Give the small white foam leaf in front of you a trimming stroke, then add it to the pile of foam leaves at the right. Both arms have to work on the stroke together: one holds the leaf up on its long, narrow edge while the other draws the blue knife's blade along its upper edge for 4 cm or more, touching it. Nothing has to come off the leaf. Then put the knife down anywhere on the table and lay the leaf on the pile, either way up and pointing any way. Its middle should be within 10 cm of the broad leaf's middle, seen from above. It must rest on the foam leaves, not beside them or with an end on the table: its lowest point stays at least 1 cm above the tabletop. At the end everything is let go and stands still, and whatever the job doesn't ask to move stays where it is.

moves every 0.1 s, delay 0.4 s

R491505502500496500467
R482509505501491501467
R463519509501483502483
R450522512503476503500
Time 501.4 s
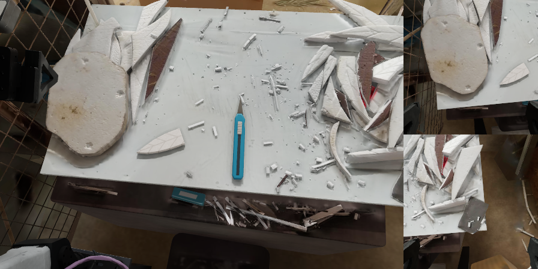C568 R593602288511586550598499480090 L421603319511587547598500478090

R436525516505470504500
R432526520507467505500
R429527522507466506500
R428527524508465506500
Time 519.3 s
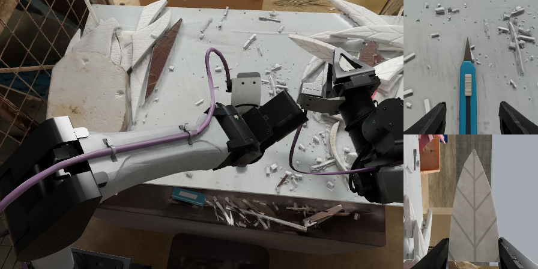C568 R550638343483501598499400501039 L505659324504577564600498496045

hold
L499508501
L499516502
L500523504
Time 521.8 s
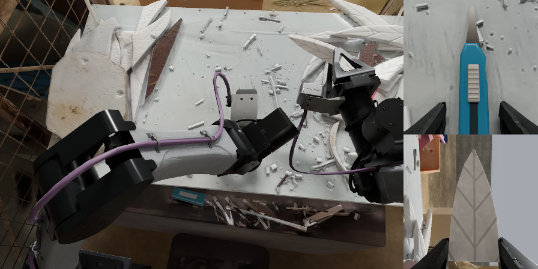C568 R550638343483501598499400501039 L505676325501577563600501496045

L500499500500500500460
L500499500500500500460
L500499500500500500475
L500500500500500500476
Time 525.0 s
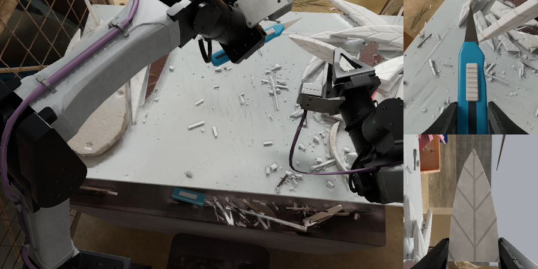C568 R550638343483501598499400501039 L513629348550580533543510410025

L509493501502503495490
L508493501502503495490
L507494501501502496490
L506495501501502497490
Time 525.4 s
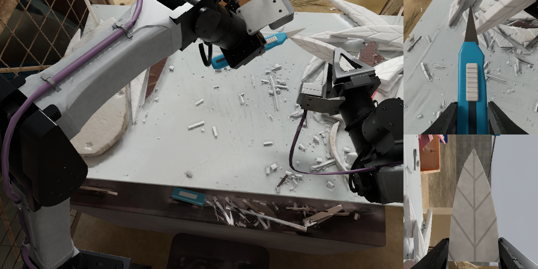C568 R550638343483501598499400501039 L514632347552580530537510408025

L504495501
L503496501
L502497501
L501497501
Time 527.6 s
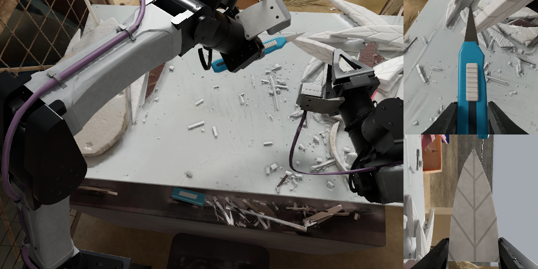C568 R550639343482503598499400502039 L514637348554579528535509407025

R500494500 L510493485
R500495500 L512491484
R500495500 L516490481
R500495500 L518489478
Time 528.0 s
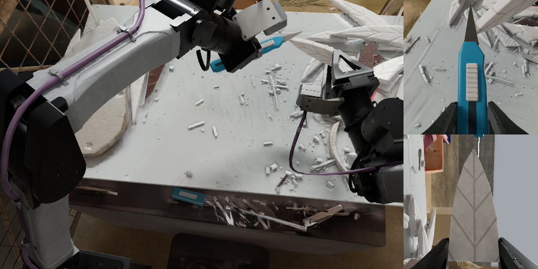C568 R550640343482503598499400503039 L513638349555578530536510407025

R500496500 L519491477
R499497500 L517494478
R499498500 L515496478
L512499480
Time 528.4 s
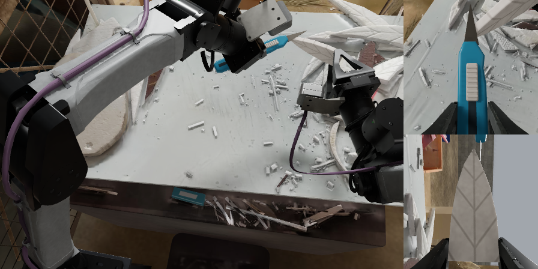C568 R551639343483502599499400502039 L516637348555577531536511407025

L509501483497500502490
L507503484497499502490
L506504486497499502490
L506504487497499502490
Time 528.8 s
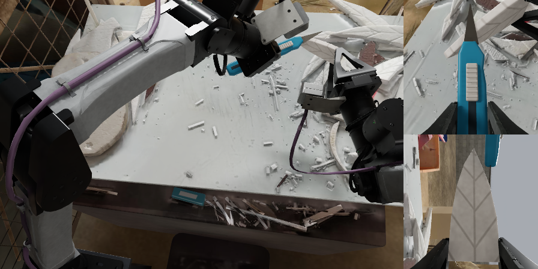C568 R551638343483501599499400501039 L522634344557576531535512407025

L507504487498499502490
L507505487498499502490
L507505489498499502490
L505505491498499502490
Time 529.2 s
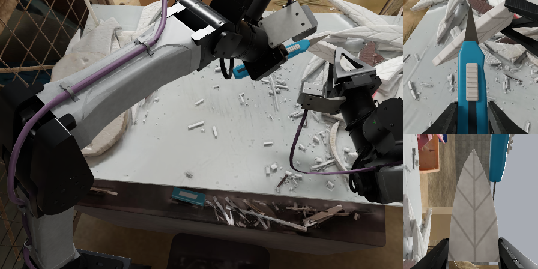C568 R551638343483500599500400500039 L524633342557576531535512407025

L503505492498498502490
L501506494498498502490
L500506495498498502490
L500506495498499502490
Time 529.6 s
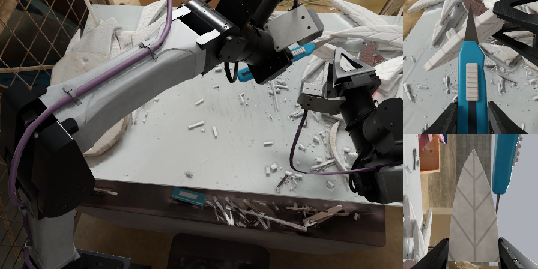C568 R550638343482501598499400501039 L526633340558576530534511407025

L500506494498498502490
L500505495498499502490
L500505495
L499505497
L498504498
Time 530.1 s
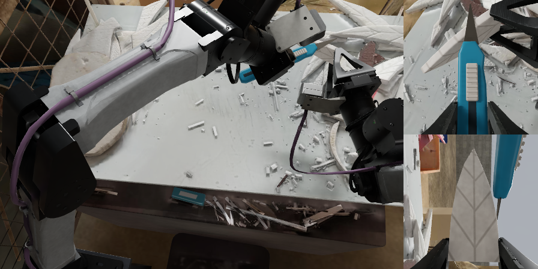C568 R550638343482501598499400501039 L527633339557576530535511407025

R500498500 L498503499
R500498500 L498503499
R500498500 L498503499
R501497500 L499503499
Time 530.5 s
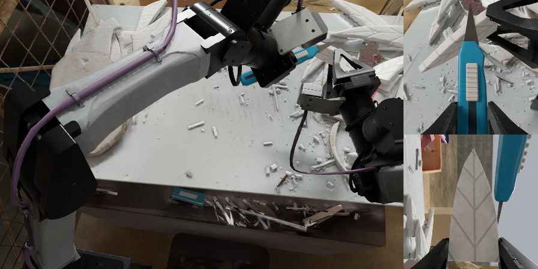C568 R550639343482502598499400502039 L527633338557577530535511407025

R500497500 L499503499
R500497500 L499503499
R500497500 L499503499
R501498500 L499502499
R500497500 L499502499
R500498500 L499502499
R500497500 L499502500
R500498500 L495497498
R500497500 L490491497
R500497500 L480488491499494501490
R500497500 L471484486499489500490
R501498500500503504500 L467496480499479499490
R503500500498505507500 L470507482500470497490
R507504500494509514500 L477517484501464495490
R509516500489512519500 L486513492505461491490
R511528500483514524500 L490502500509458487490
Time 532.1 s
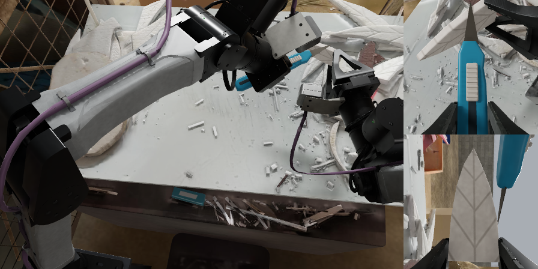C568 R550639343482503598499400503039 L522634335554579530540508409025

R513537500479516527500 L491494505512456485490
R515541499476517529500 L491492505513455484490
R515543498476518530500 L490495503512455484490
R515545497475519530500 L487502501511455485490
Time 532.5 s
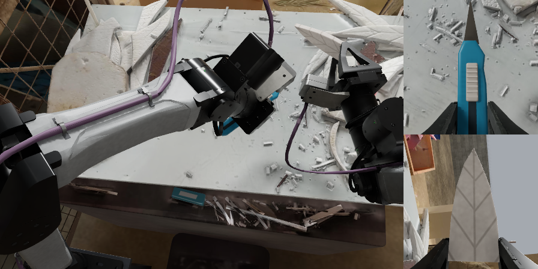C568 R552634343489498599513401499039 L512651323534587537563508423025

R515547496475519530500 L486509500510455486490
R515548494474518530500 L488522503509463488490
R515548493474518530500 L490534504508472491490
R515548491474518530500 L492532507507481493490
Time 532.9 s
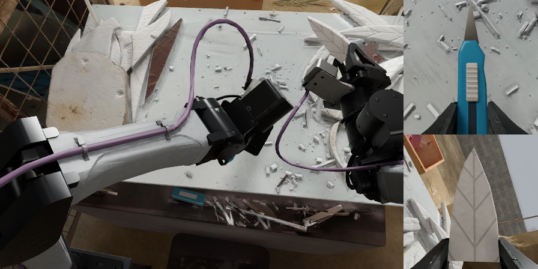C568 R555637344502508600542409507039 L507658318519584551587509452025

R515548490473518529500 L499524510508488492490
R515549488473518529500 L506508512509493491490
R517549487473519529500 L509500513509495491490
R517549485473519530500 L507498511507497493490
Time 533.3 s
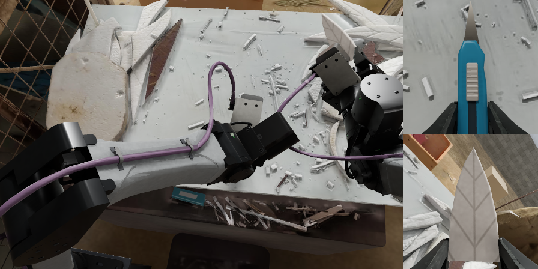C568 R557641345511524596569428510039 L502670315504582556598508481025

R514548483473518530500 L505499509506497494490
R512548482473516530500 L503498507505497495490
R509549481473515529500 L503498507505498495490
R507549481474513526500 L503498507505498495490
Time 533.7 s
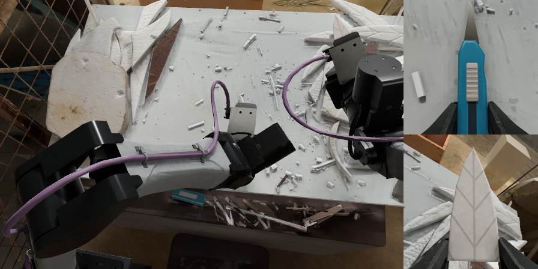C568 R561646346516542589588454506039 L502676316503581559599506488025

R504550480475511522500 L503498507505498495490
R502551480477507517500 L503498507505498496490
R500550479479505512500 L503498507505498496490
R500545480481503507500 L503498507505498496490
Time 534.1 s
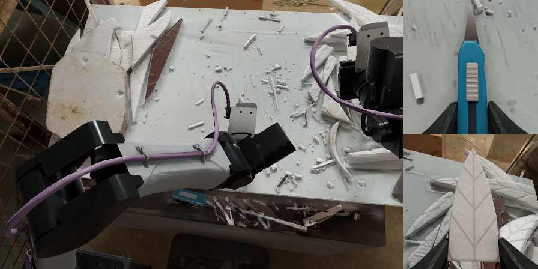C568 R565648346515556581598482495039 L502676316503580559599505488025

R499539483484501504500 L503498507504498496490
R500535485486500502500 L503498505503498497490
R500535486486500501500 L502498503502498498490
R501535486486500501500 L502498502
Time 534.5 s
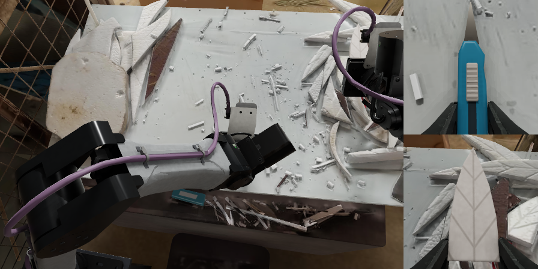C568 R566651345510565575599498488039 L502676317504580560599505488025

R501531486487500500500 L500498501
R501521488491500500500
R501509493495500500500
R501503497
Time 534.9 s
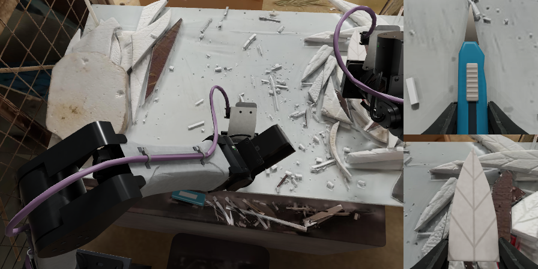C568 R566654344509568573599500488039 L503676318505578563599502489025

R501502498
R500500500
hold
hold
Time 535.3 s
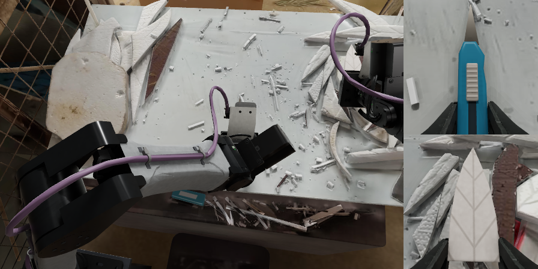C568 R566660341509575566599499488039 L503676318505578563599502490025

R500503500 L501499501500501500524
R500505500 L500499501500501500524
R499512500 L501499500500501500521
R499518500501499500500
R499523499 L501494498
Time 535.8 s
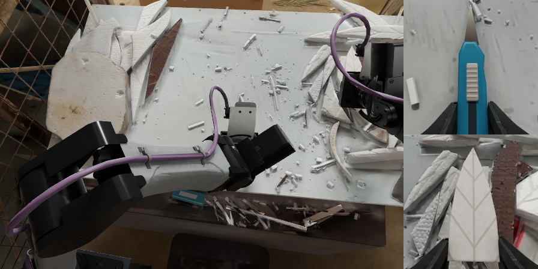C568 R566661341509575565599499488039 L503676318505578563600502490026

R499526497 L501488498
R499521498 L500476495
R499515500 L499464492
R499509501 L496449488
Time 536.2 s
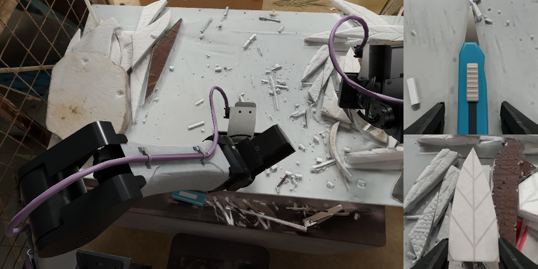C568 R566663341508575565599499488039 L503676318505578563600502490047

R499507500 L494439485501500497500
R499507499 L489444484
R500508497 L486453485
R500507497 L486468488
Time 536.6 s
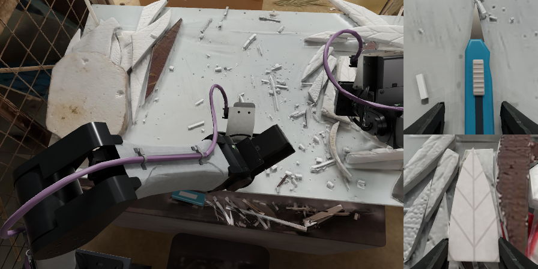C568 R566670341508576565599500488039 L502673316503578562599504490047

R499506496 L489477490
R500506497 L493484493
R500506497 L496486495
R500506497 L499486497
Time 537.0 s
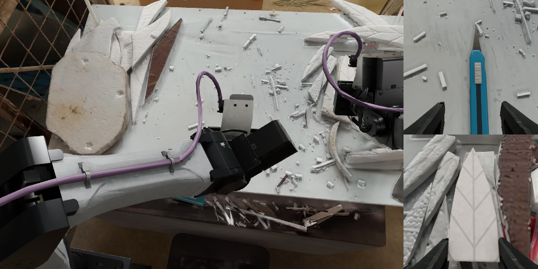C568 R566670341508575566599500488039 L500658313506577563599502489047

R500505497 L500486498501500497500
R500503498 L501486498501500497500
L501486499501500496500
L501488499501500497500
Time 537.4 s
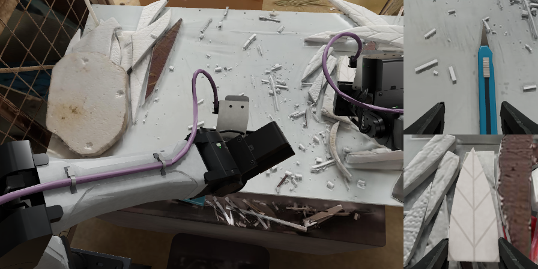C568 R566671341508574566599500488039 L497657311503578562599505490047

L501493499
hold
hold
hold
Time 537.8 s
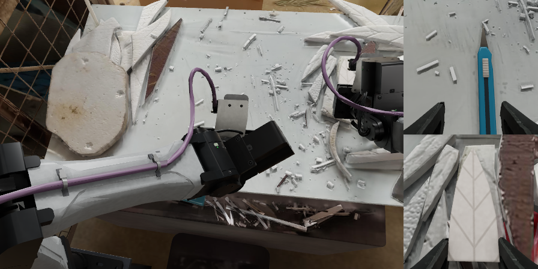C568 R566672340508575566599500488039 L497654311504578563599503490047

R500500500499499499516
R500500500499499499516
R500500500500499500511
hold
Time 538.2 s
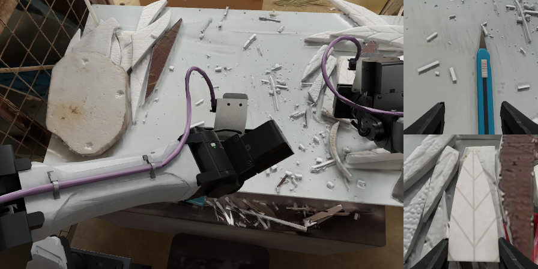C568 R566672341508574566599500488039 L497653310505578563599502490047

R500495498
R500489497
R500476493
R500463490
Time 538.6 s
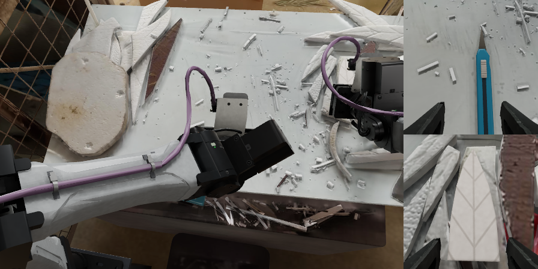C568 R566672341508574566599499489054 L498653310505577563599502490047

R498446482
R497436476
R497443472
R497456470
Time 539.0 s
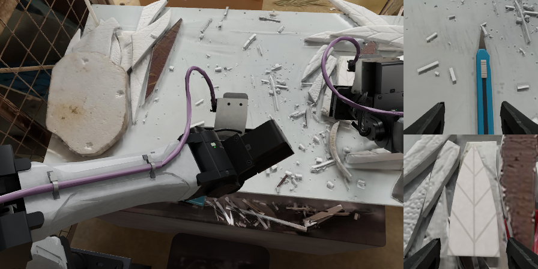C568 R566671339507576565599499489054 L498653310505577563599502490047

R497475473496501500500
R497486477495501500500
R498493484496501500500
R499494489
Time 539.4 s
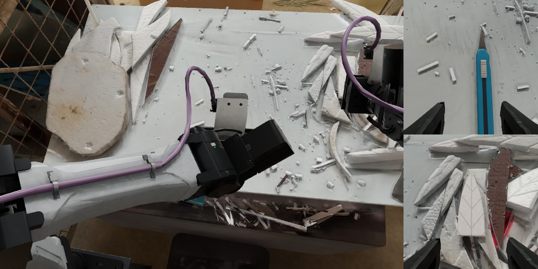C568 R566652335507572569599500490054 L498653310505577563599502490047

R499492494
R499490496
R499490496
R498489497
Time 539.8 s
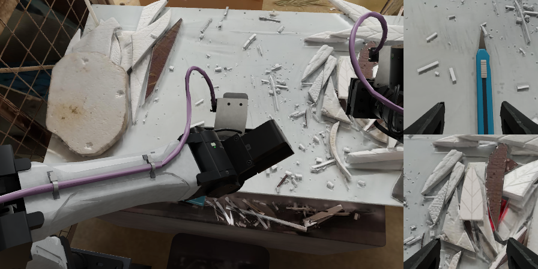C568 R565649330507575566600500490054 L498653310505577563599502490047

R499490498
R500494499
hold
R501501499
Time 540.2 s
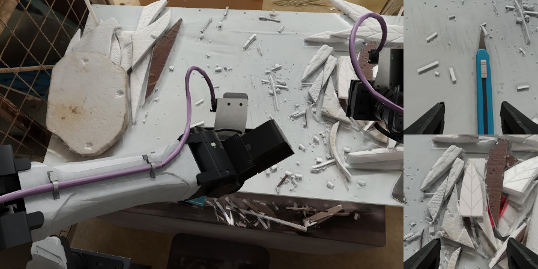C568 R565648329507576565600500490054 L498653310505577563599502490047

hold
hold
hold
hold
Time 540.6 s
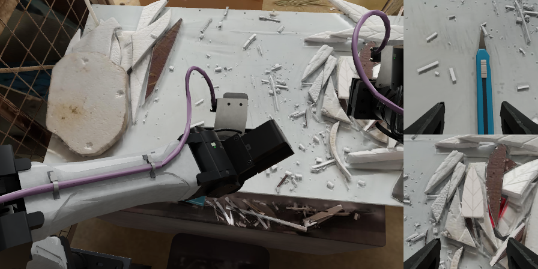C568 R565646328507575566599500490054 L498653310505578563599502490047

hold
hold
hold
hold
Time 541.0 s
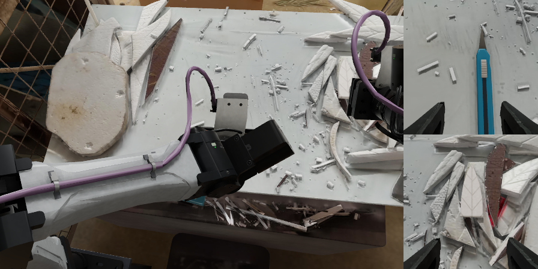C568 R565646328507575566599500489054 L498653310505578563599502490047

hold
hold
hold
hold
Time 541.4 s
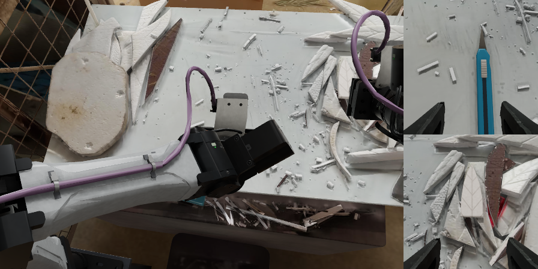C568 R565646328507575566599500489054 L498653310505578563599502490047

hold
hold
hold
hold
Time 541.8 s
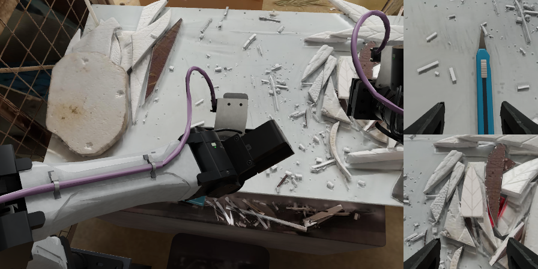C568 R565646328507575566599500489054 L498653310505578563599502490047

done
